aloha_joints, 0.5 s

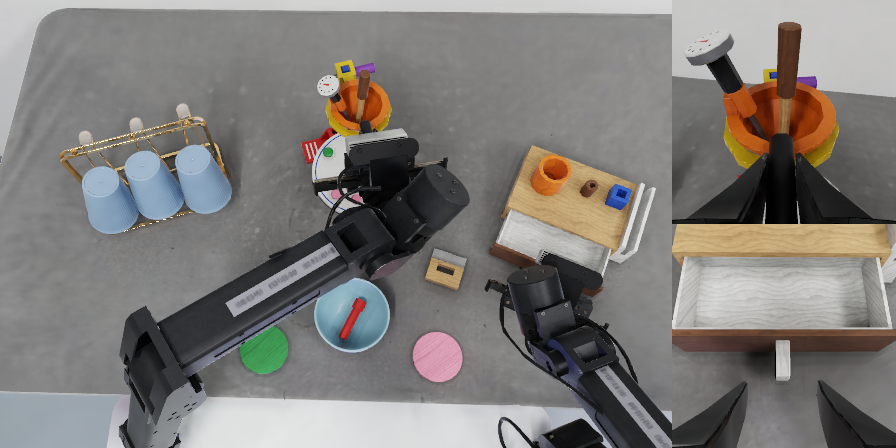R joints 22 57 30 -30 27 37, 251 -294 79, 58 -27 -77, -41 -91 1, 41. L joints -55 113 106 -35 -60 -37, 404 -15 274, 92 20 -34, 20 -98 -2, 15. Camera -2 2 976, 37 3 -93, 2 -100 -2
[-0.955, 1.978, 1.850, -0.606, -1.052, -0.639, 0.16, 0.376, 0.991, 0.516, -0.530, 0.474, 0.652, 0.45]

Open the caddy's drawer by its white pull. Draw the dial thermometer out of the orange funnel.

[-0.957, 1.997, 1.836, -0.605, -1.093, -0.690, 0.00, 0.376, 0.990, 0.516, -0.530, 0.474, 0.652, 0.46]
